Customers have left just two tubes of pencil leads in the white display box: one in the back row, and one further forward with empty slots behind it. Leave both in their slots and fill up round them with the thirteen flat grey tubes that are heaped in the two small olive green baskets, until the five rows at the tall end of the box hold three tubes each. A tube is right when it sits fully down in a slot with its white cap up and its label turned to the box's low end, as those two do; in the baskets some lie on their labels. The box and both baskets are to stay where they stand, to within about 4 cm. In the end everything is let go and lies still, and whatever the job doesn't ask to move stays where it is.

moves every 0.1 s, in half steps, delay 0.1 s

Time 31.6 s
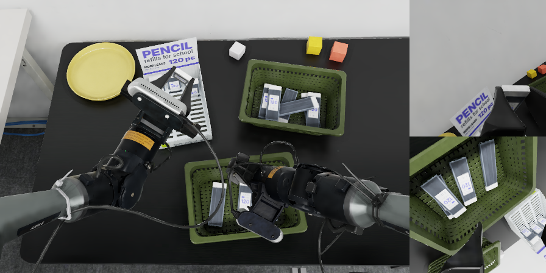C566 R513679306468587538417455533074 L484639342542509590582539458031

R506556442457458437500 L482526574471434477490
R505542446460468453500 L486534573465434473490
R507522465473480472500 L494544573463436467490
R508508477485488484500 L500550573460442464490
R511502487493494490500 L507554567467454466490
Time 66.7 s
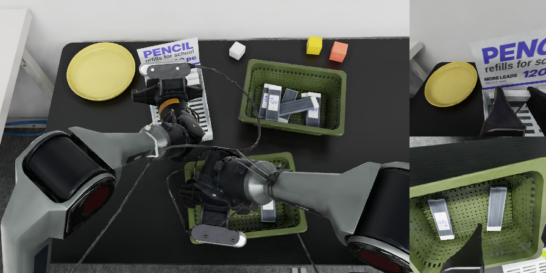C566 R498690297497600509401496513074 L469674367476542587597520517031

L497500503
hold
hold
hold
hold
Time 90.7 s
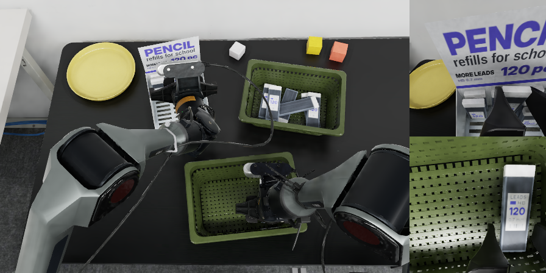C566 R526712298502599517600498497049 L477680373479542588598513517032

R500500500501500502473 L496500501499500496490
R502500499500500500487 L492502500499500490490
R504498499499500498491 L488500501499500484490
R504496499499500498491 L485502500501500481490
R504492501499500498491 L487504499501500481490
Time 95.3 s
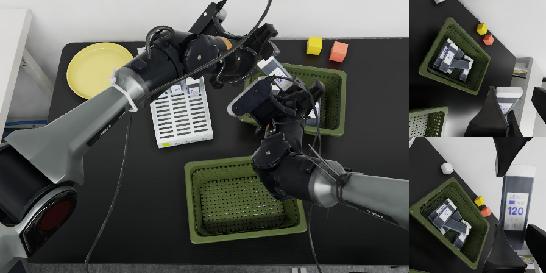C566 R533652342522546586563426523032 L522644353561566544564426522048

L501512498497502505500
L499508496
L496506495497502503475
L496504495499502502475
L496504495499502502488
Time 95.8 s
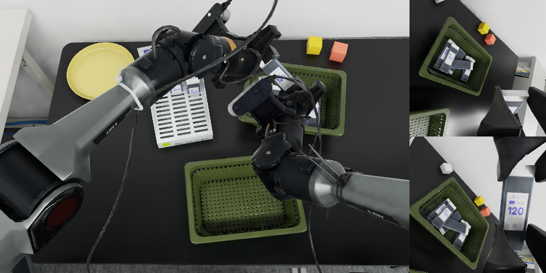C566 R534652342523546586563426523032 L523645353560567543565427522033

L497502497499502502492
L497502497499502502492
L497502497499502502492
L497502497
L497502497
R498500499498498499515 L497502497
R498500499498498499515
R500500500499498498510
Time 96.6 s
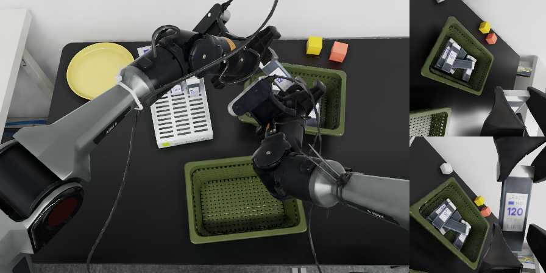C566 R534652342522546586563426523040 L522646353560569542567429522032

L501496504
L502494506
L502494506
R498496492 L502496508
R493492483 L505496511
R484482459 L516502533
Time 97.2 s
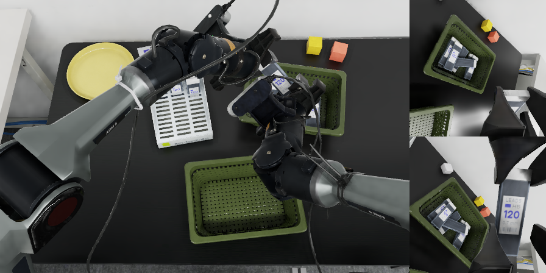C566 R533652342522546586562426524046 L522646352559569541567429522032

R480474437 L524512554
R482474430 L522530571504500499490
R489478432499504496500 L516548577506504500490
R497488455499506496500 L487546558515504500490
R503494474499506496500 L468538532520504498490
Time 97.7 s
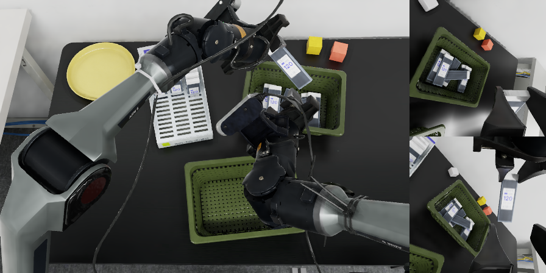C566 R528647331520546586563427525046 L527649364561566544566427517031

R507496490 L448522507529498500490
R507496496 L435508492537494504490
R506496498 L418500484546486514490
R504496499 L405500482554480522490
R510506507488506489500 L410500484552480529490
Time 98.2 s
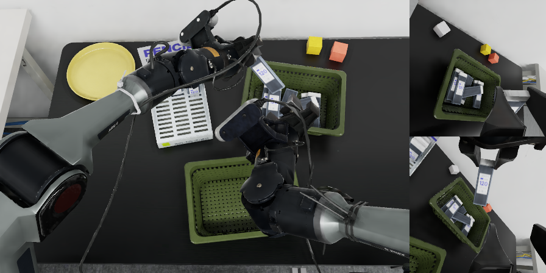C566 R528647329521547586563426524046 L514655364556557559570428503031

R510508507488506489500 L427506484539482535490
R515518515480508481500 L411512480539476549490
R523540529458510470500 L388520472538468568490
R531558543438510458500 L372522468536464583490
R534574546422502460529 L374524468527462594490
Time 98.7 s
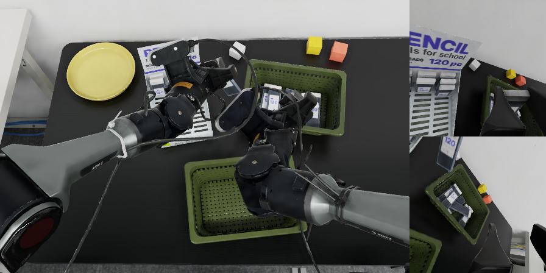C566 R530649332532556577556424533046 L495657360528549583590456496031

R534582544413496467529 L376526467515460596490
R530584546411484480515 L397534482505466582490
R525582545410476492500 L415550493497472570490
R523580545417466507500 L444558516496482543490
R522580548422460518500 L468556532496490524490
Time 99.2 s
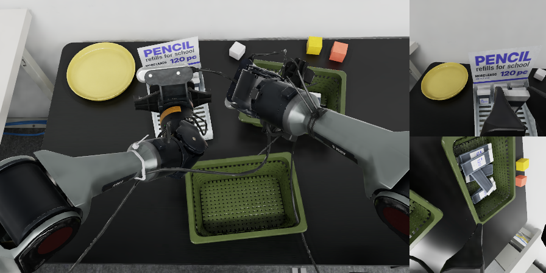C566 R537665342540584536541448575074 L474662357482542589598511514031

R520578548433452528500 L480550539498496509490
R517576551440446538500 L481542541
R515574554453440547500 L483536536
R514572556464436554500 L489534532
R517566558479436558500 L495530524498502501490
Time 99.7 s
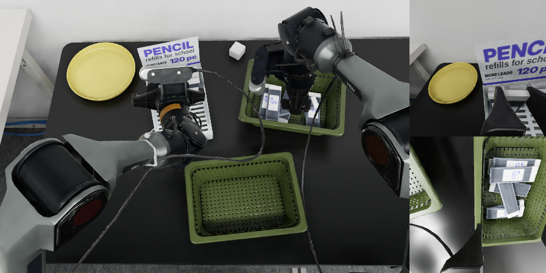C566 R542678352515599505521491597074 L470670363476541588597519518031

R515562558490440559500 L497526518
R512546549499454548500 L498520509
R507532540505466538500 L499514504
R500518521504480522500 L501512502
R497510511501490512500 L501512502
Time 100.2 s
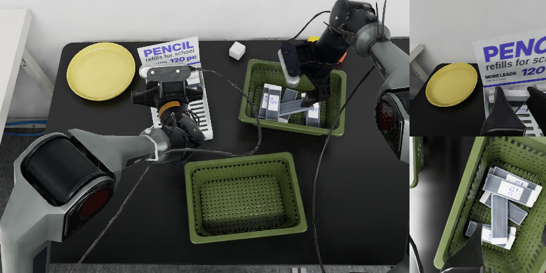C566 R547689362478598495484501599074 L469673366476541588597520517031

R495506506502496506500 L501512502
R499506502 L501510502
R501506502 L501508502
R501506502 L500504500
R501506502
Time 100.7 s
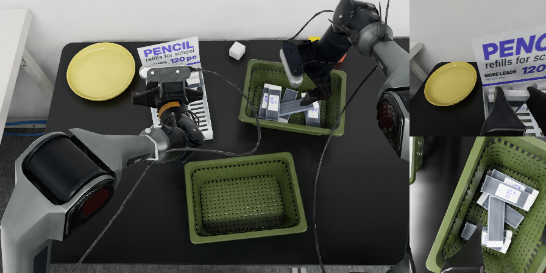C566 R546690363475597495480500598074 L469674366476541588597519517031

R501506502
R501504502
hold
hold
hold
R498504499497512497474 L499504502
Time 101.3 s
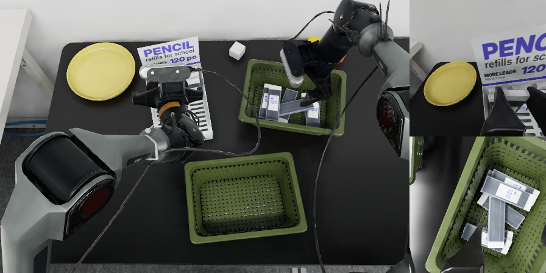C566 R546690363475597495480500598074 L469674366477541588597519517031

R497506497494524493474 L499506502
R491512492490554486487 L496510507
R488516489486576479500 L495512510499498498490
R482514488489594476500 L495512510
R479508492493602477500 L496510509
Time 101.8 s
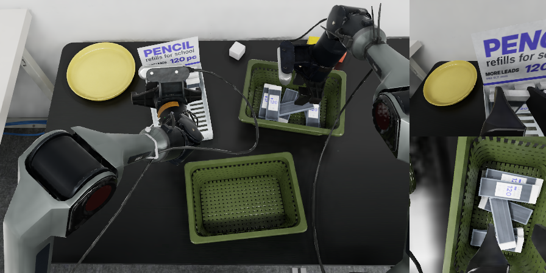C566 R545693361481598495511507599049 L468676367476542588597519517031

R480504495500606479500 L498508507
R480502497503606482500 L499504504
R479498500509606487500 L499506504501500498490
R477496500514604490500 L499508504
R474496503519602494500 L501510504501500496490
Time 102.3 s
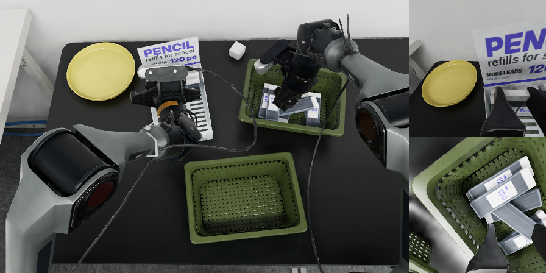C566 R541696360495600502576502565049 L468677368476541588597518517031

R472496504522600498500 L501510504501500496490
R470502504523596502500 L502508501501500496490
R470506504524594505500 L502504501501500496490
R474516503523576506500
R478526504519558507500
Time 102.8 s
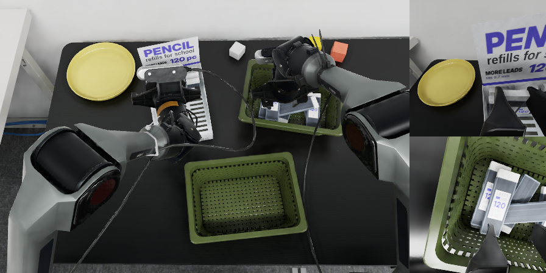C566 R537699359504599514600495508049 L468678369477542588597515518031

R487528504514532504500 L500504500
R494530502507516502500 L500506500
R498528499 L498508501
R498524499 L498508501
R498518501 L498504501
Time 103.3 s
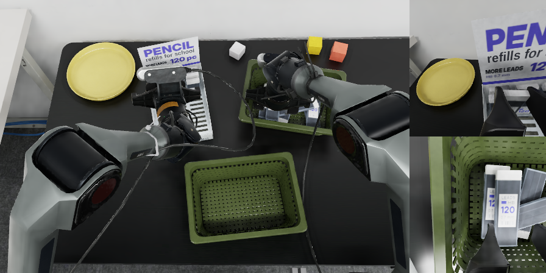C566 R534705359505598520598499481049 L468679369478542588597515518031

R497516503
R497514503
R495510504504498499500
R495504506
R495500506
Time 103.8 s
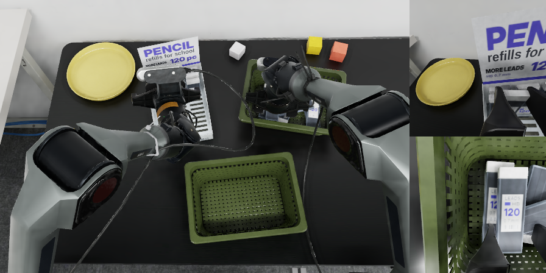C566 R534708360505598520598499481049 L468680369478542588597515518031

hold
hold
hold
hold
hold
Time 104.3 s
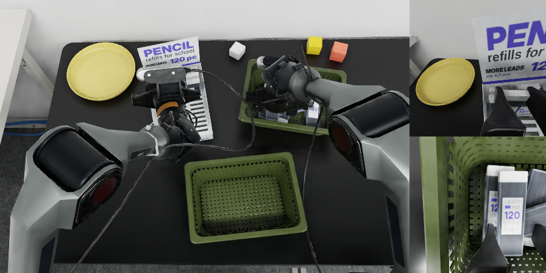C566 R534708360505597522598499481049 L468680369478542588597515518031

hold
hold
hold
hold
R500500500500500500473 L498502499499500498490
R500500500500500500473 L495502497501500496490
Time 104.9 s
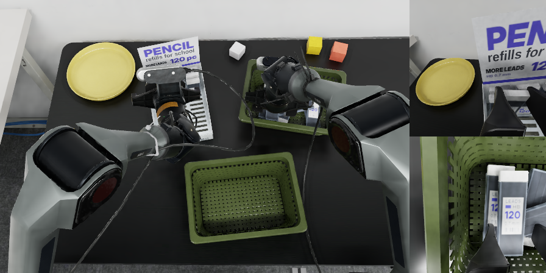C566 R534708360506597522598498482049 L468680369478542588597515518031

R500500500500500500487 L491502498501500489490
R500500500500500500491 L487502499499500484490
R500496500500500500491 L487504499501500481490
R500492500500500500491 L487506499501500483490
R500470500 L491514498501500489490
